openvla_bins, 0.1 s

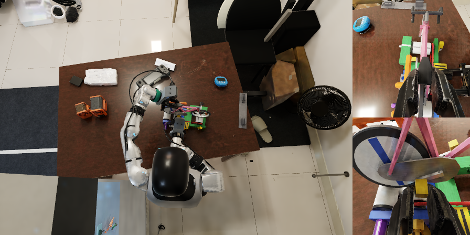R 11 4 1037, 6 -80 59, 97 18 13, 14. L 5 -64 945, 81 28 52, -14 95 -29, 18. Camera 1078, -1 -31 -95

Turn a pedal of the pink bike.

129 127 126 128 129 129 0 128 128 128 128 128 128 0
